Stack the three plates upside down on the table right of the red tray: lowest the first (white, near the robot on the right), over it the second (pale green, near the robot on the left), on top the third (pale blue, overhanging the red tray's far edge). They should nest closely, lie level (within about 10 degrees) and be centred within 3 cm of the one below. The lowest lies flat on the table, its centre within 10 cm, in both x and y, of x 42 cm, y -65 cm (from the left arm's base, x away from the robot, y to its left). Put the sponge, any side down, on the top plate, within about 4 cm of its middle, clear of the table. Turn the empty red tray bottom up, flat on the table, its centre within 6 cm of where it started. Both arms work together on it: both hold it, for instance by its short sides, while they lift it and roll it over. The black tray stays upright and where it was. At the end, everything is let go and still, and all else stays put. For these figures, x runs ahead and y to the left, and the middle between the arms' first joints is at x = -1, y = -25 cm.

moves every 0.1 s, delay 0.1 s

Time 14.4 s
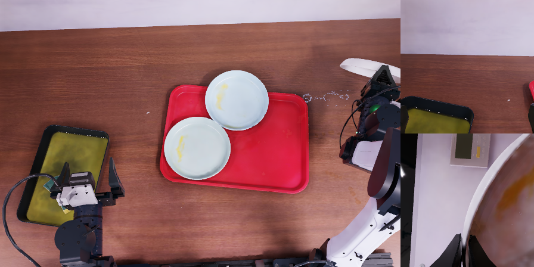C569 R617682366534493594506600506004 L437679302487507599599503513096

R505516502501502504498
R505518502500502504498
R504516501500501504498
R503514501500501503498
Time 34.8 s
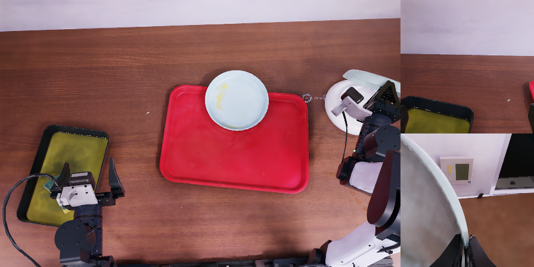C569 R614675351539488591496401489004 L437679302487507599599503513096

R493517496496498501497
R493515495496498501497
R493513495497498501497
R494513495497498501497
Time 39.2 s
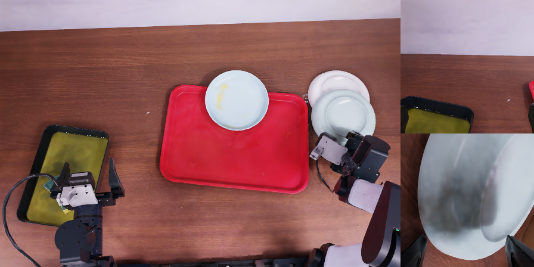C569 R603718329528565571525424560062 L437679302487507599599503513096

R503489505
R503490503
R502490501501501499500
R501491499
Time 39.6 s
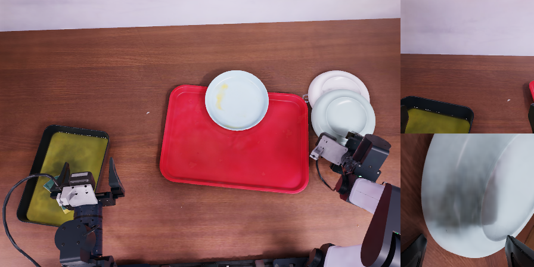C569 R603718329527567569526426562062 L437679302487507599599503513096

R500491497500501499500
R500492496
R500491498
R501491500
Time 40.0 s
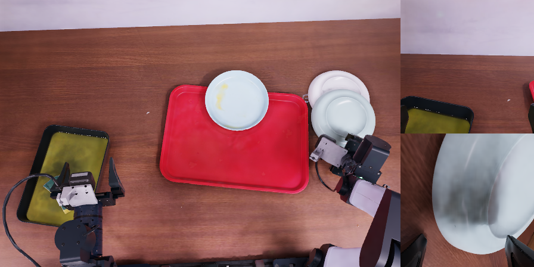C569 R602718327527568568526427563062 L437679302487507599599503513096

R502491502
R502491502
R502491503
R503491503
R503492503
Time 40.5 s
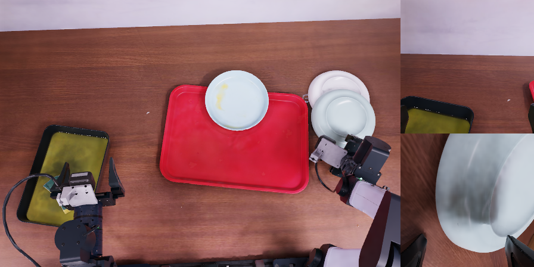C569 R602717327527568568526427563062 L437679302487507599599503513096

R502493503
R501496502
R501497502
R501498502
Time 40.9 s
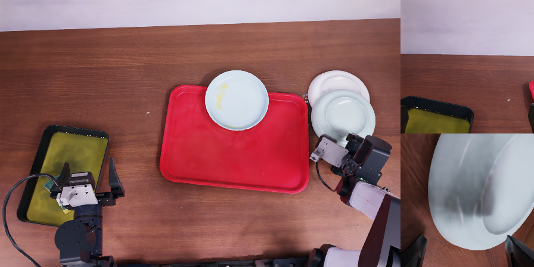C569 R603716327527567569526426562062 L437679302487507599599503513096

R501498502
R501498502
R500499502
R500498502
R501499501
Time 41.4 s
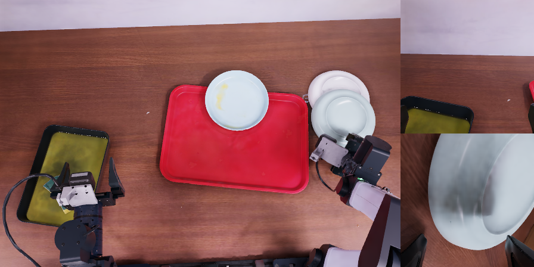C569 R602716327527567569526426562062 L437679302487507599599503513096

R501499501
R501499501
R501499501
hold
R500499506
R499498511
R501498520
R502501526
R503504528
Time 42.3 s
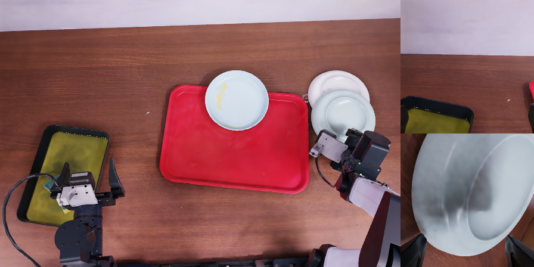C569 R603715332528566570525425561062 L437679302487507599599503513096

R503505528
R504505527
R504505527
R503506523
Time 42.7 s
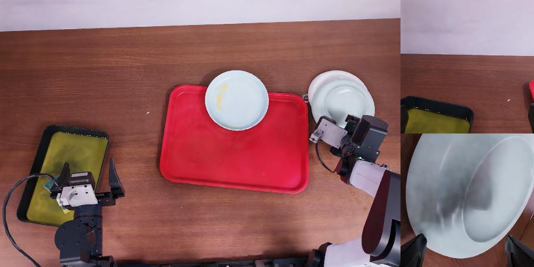C569 R604714342528565571525424560062 L437679302487507599599503513096

R502507521
R501508518
R501508517
R501508513
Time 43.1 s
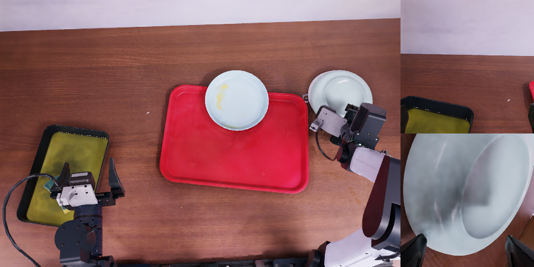C569 R604714349528565571525424560062 L437679302487507599599503513096

R501508511
R500506506
R499505503
R498495495500502503500
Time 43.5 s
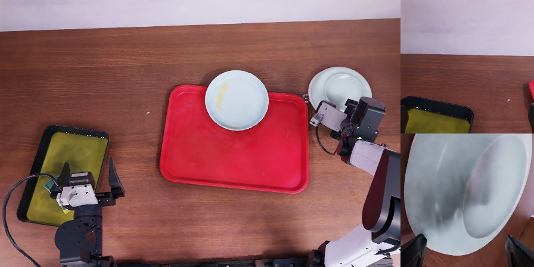C569 R605714351528566570525425560062 L437679302487507599599503513096

R497484490502504504500
R497467488507508508500
R496457487510511511500
R495466486508511512500
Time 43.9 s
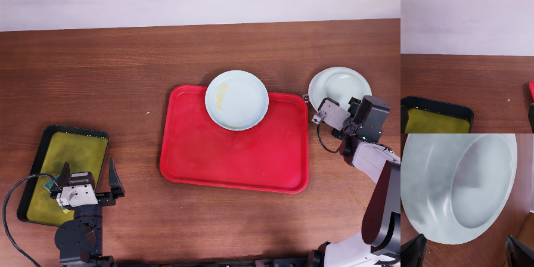C569 R604704349529563572533423554062 L437679302487507599599503513096

R495477486505510511500
R496492489502506508500
R497499493500504505500
R498505495499502503500
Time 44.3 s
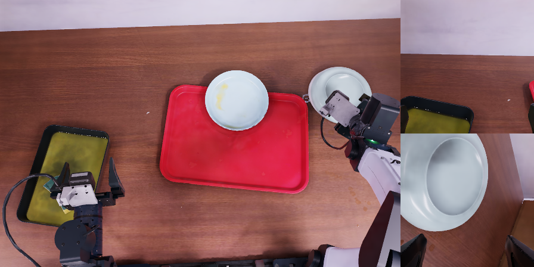C569 R604697346529562573544423547062 L437679302487507599599503513096

R498506495
R498505496
R498505496
R498505496
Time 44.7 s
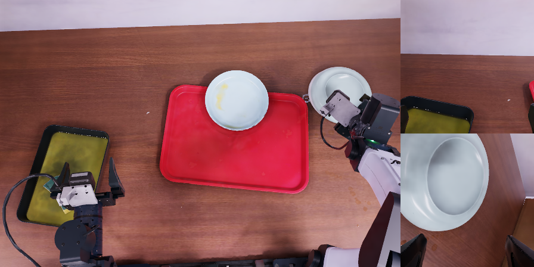C569 R604698346529562573545424547062 L437679302487507599599503513096

R498504496
R499502498
hold
hold
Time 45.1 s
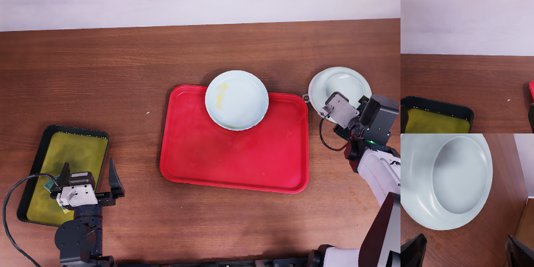C569 R603699345529563572546425548062 L437679302487507599599503513096

hold
R491501500499500500464
R483502500498501501464
R471504500498503501482
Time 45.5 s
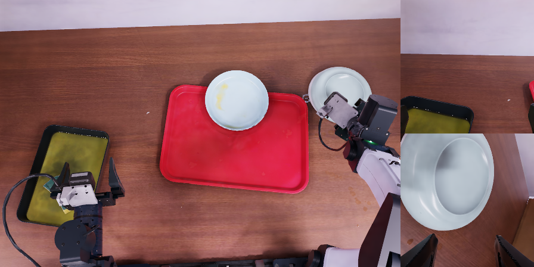C569 R600699345528564571545426549027 L437679302487507599599503513096

R466504499498505502500
R468504498498506502500
R470503498498508502500
R469503499498509501500
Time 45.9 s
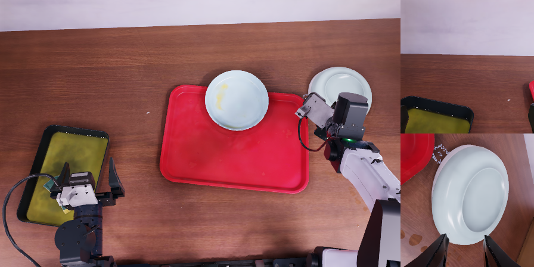C569 R585702344527569567547430553027 L437679302487507599599503513096

R471500502499509501500
R471497506500510501500
R469496509501510501500
R470498511501509502500
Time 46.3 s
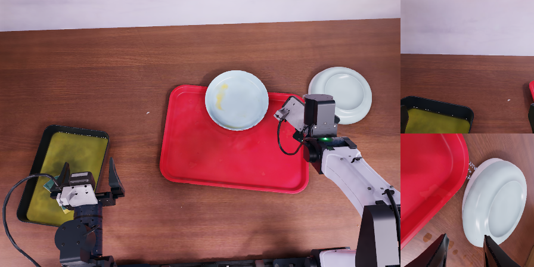C569 R572703342530572563549432555027 L437679302487507599599503513096

R469501509500510502500
R467501510500510502500
R467500511501509502500
R466500511501509502500
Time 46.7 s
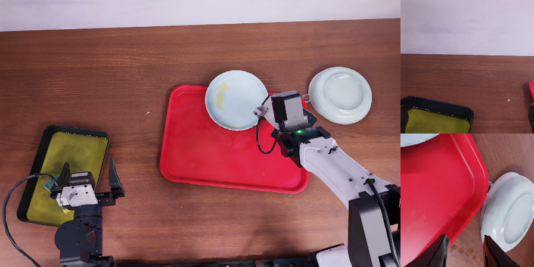C569 R561705342531575558552435555027 L437679302487507599599503513096

R464501510501509502500
R465501511501509503500
R464502511501509503500
R462502511501509503500
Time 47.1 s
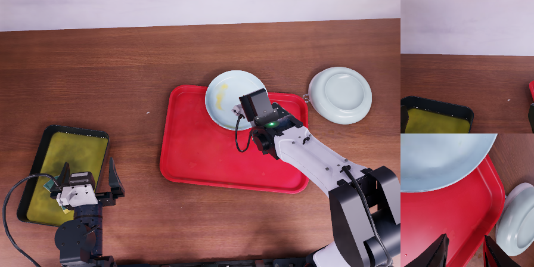C569 R549706342534578553556438555027 L437679302487507599599503513096

R462503511501508503500
R461504510501508503500
R460505510501509503500
R461505510501508503500
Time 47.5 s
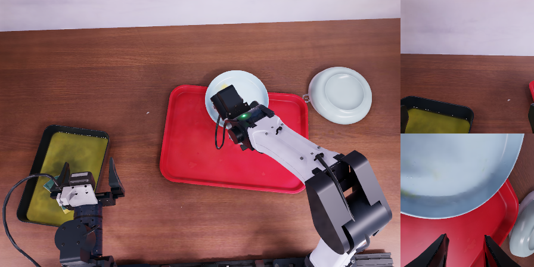C569 R535707342535580548559441554027 L437679302487507599599503513096

R460506510501508503500
R459507510500508503500
R460508510500508503500
R462509509500507503500
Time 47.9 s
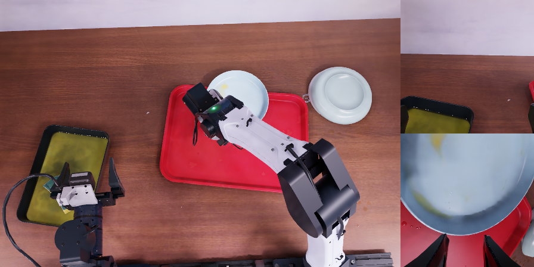C569 R523708342537582544562443553027 L437679302487507599599503513096

R467510508500506503500
R470511507500506503500
R474511506500505503500
R478512505500504503500
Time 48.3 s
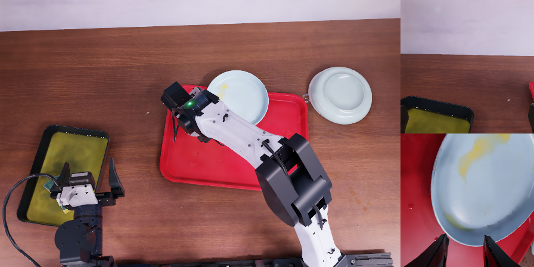C569 R514708343538582543566444550027 L437679302487507599599503513096

R484511505499503502500
R486511504499502502500
R487511504
R487512503498502501500
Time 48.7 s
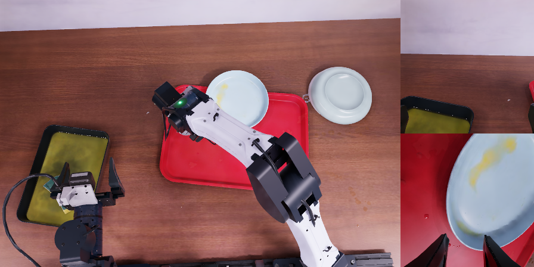C569 R511709343537582543568444548027 L437679302487507599599503513096

R486512503497501501500
R485513504
R487513504
R490512503
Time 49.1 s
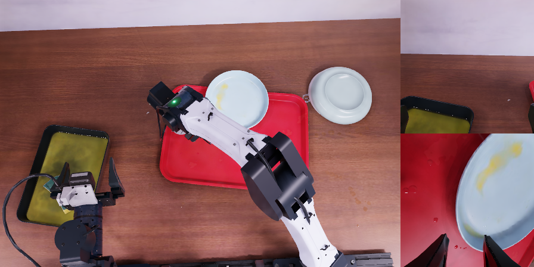C569 R508709343537583541568445548027 L437679302487507599599503513096

R493512503
R494511503
R495511503
R495511503
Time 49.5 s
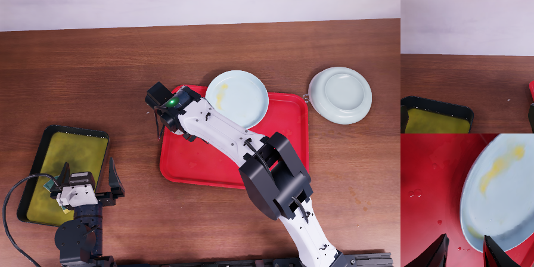C569 R507710343537583541568445548027 L437679302487507599599503513096

R495511502
R497509501
R498505501
R498501501
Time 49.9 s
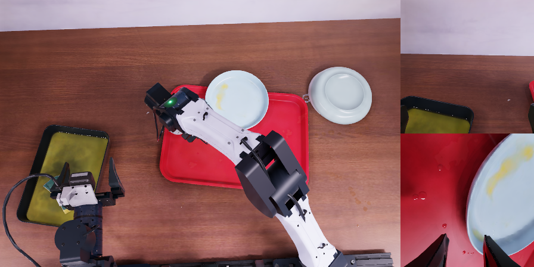C569 R506712343538584540568446549027 L437679302487507599599503513096

hold
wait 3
R504507505501501500500
R507512509
R509514509
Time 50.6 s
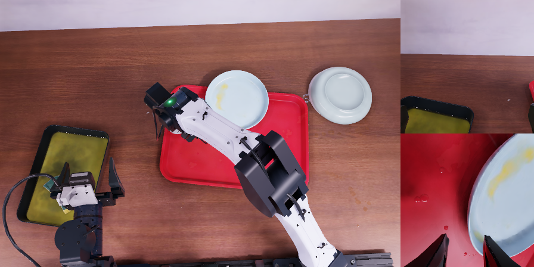C569 R505713345536584541569446548027 L437679302487507599599503513096

R512516507
R515517506499500497500
R516518505498500496500
R517518503497500496500
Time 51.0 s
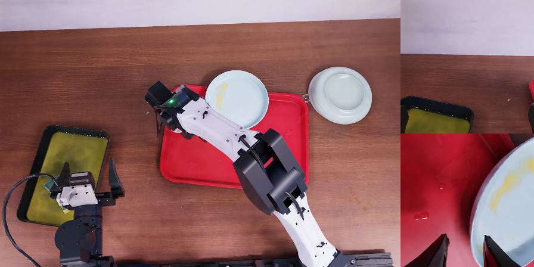C569 R506716347535584542571447547027 L437679302487507599599503513096

R516516503497499496500
R515513502498499496500
R514513501498499496500
R514514501498499496500
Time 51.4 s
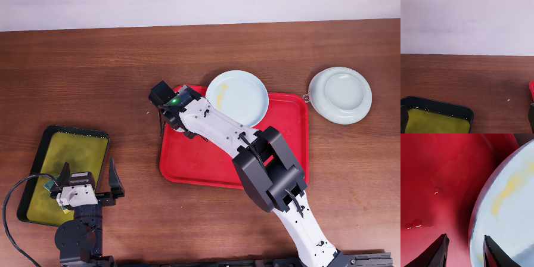C569 R507718348535584542570447547027 L437679302487507599599503513096

R514514501498499496500
R514512500497500496500
R513509500497500496500
R512507500498500497500
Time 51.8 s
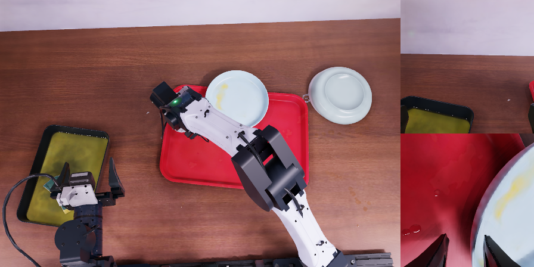C569 R507720349536584542570446547027 L437679302487507599599503513096

R511505500498500497500
R511504500498500497500
R510504499
R507504498
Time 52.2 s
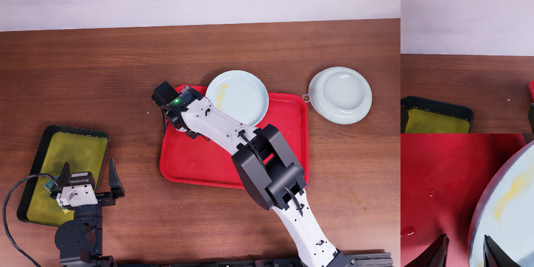C569 R509721349537584541570446548027 L437679302487507599599503513096

R504502498
hold
hold
R501500500501500500474
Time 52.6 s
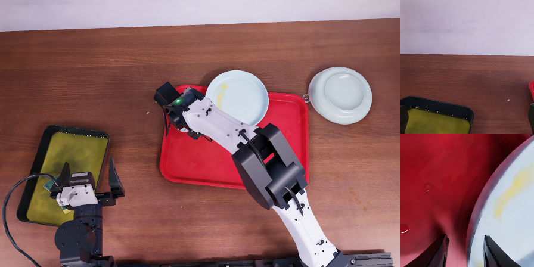C569 R510721349538584540569446548027 L437679302487507599599503513096

R501500500501500500474
R499498502501500500493
R498497502
R498497502
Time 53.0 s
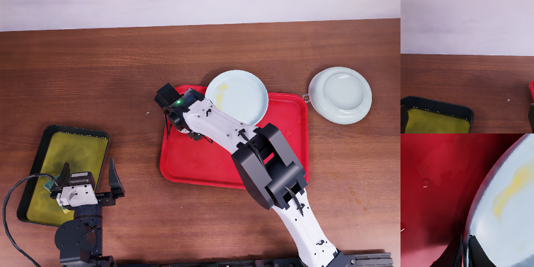C569 R511722348539583540568445549004 L437679302487507599599503513096

R498497502
R498490502
R498483502
R502471503503501505498
R505460506506503509498
R514453506510506515498
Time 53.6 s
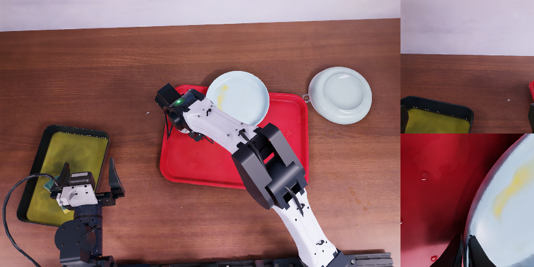C569 R513720348538584539570447548004 L437679302487507599599503513096

R520449508514508520498
R525453505514510522498
R526459502512510522498
R525466500511510522498
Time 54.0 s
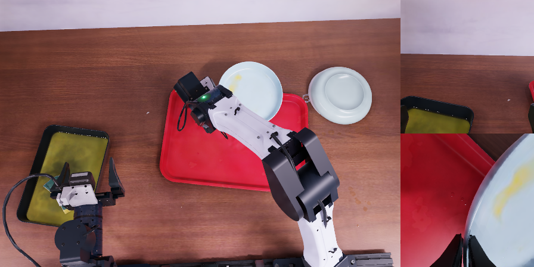C569 R521709350526584547582455535004 L437679302487507599599503513096

R523468500511510523498
R518472499509508520498
R512475499508506517498
R503481499506504512498
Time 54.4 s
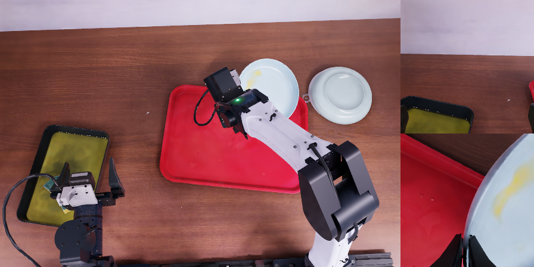C569 R529703351515583553592469523004 L437679302487507599599503513096

R499485498503502508498
R497487499503501506498
R497487500503501505498
R498486500503501505498
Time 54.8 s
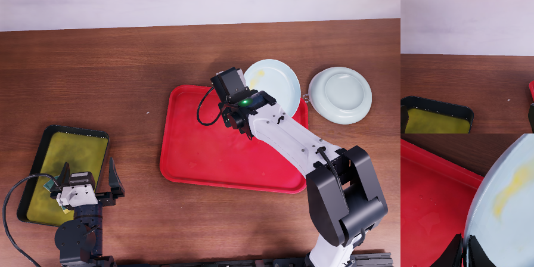C569 R529703350514584553593471523004 L437679302487507599599503513096

R498485501504501505498
R499487501503501504498
R499492501502501502498
R499498500
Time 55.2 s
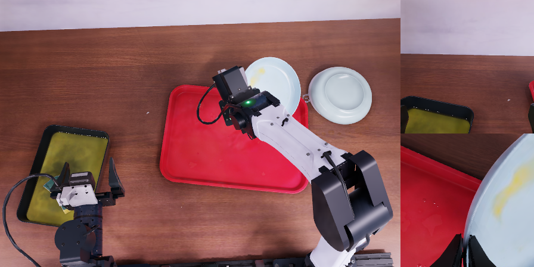C569 R529700350511583555594474521004 L437679302487507599599503513096

hold
hold
R505497500502501503498
R510493501504503507498
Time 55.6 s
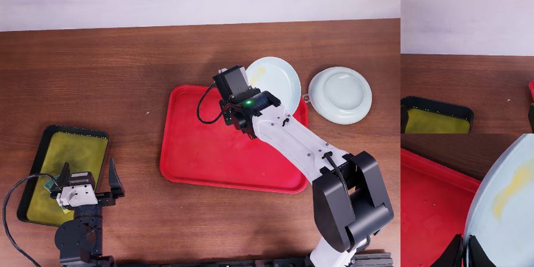C569 R529700350510582556595475520004 L437679302487507599599503513096

R519487501507506512498
R524481502509508517498
R526480501509509519498
R525482500509508520498
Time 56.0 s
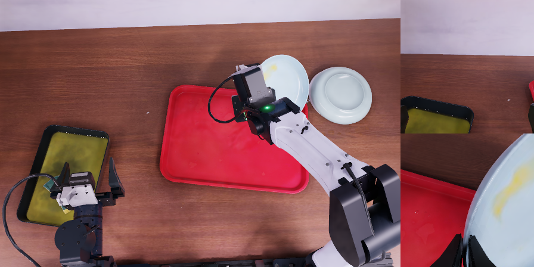C569 R537694352503577564599488509004 L437679302487507599599503513096

R524484499509508520498
R523486499508507521498
R522485499508507521498
R521484500508507522498
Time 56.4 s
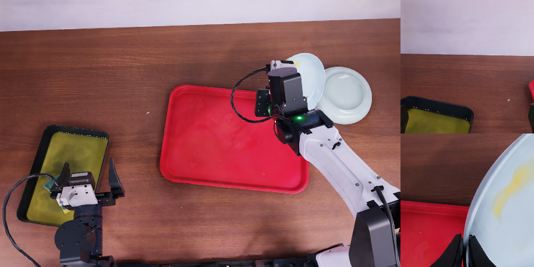C569 R547687353496568573600509497004 L437679302487507599599503513096

R520484500509507522498
R521484500509507522498
R521485499509506522498
R521485500509506523498
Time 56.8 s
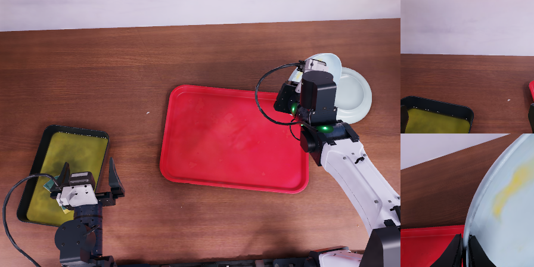C569 R558680354492556583594532488004 L437679302487507599599503513096

R519485500509505523498
R519485500508505523498
R519487500508505523498
R520488501509506523498
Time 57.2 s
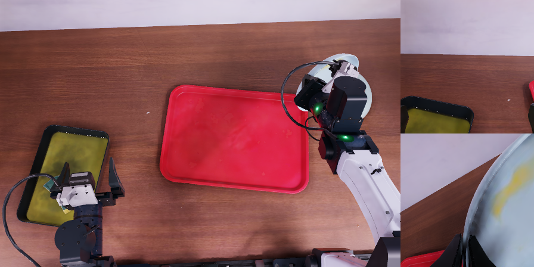C569 R567674355490542590583554484004 L437679302487507599599503513096

R520492501509506523498
R520495500509506523498
R521497500508506523498
R522500501508505524498
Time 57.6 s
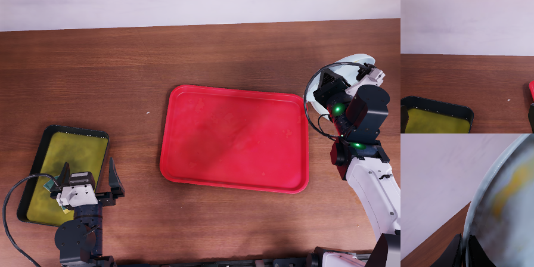C569 R577669355493526596567573485004 L437679302487507599599503513096

R522503502508505524498
R522510503506505524498
R522518504504505525498
R524518504504506525498
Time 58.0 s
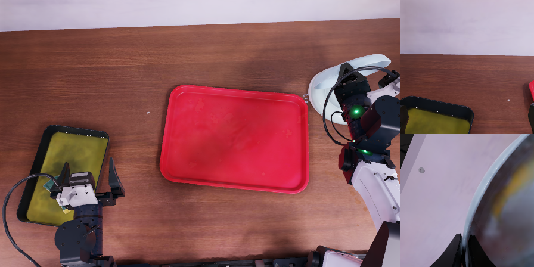C569 R586665356498510600548587493004 L437679302487507599599503513096

R525517504505506525498
R526516504506506525498
R527519505506507525498
R528522505505507525498
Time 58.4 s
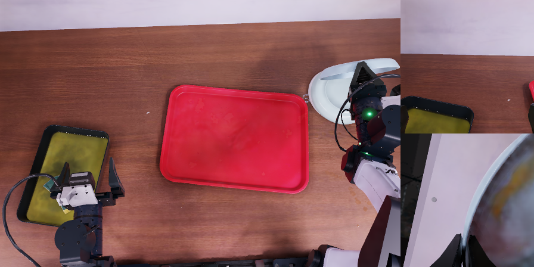C569 R594664357505497600527596502004 L437679302487507599599503513096

R526525504504507524498
R525526504503507521498
R521526503502506518498
R515527503499505512498
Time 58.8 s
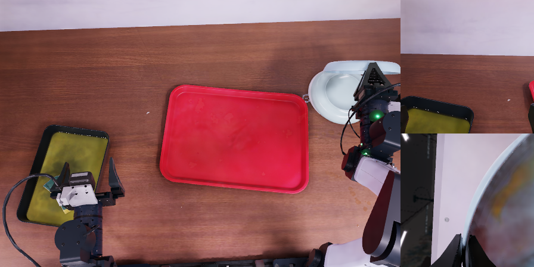C569 R601667358512490599507599509004 L437679302487507599599503513096

R510526502498503508498
R506525502498502505498
R505525502497502503498
R505526502496502503498
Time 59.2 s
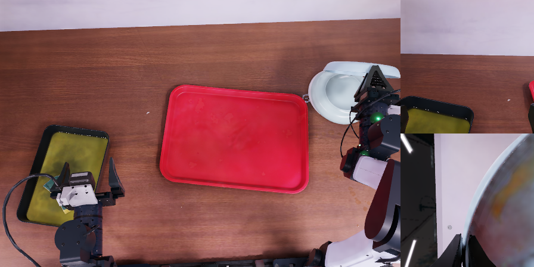C569 R603670358514489598502599510004 L437679302487507599599503513096

R505522501497502502498
R504520501497502502498
R504521501497502501498
R503520501496502501498
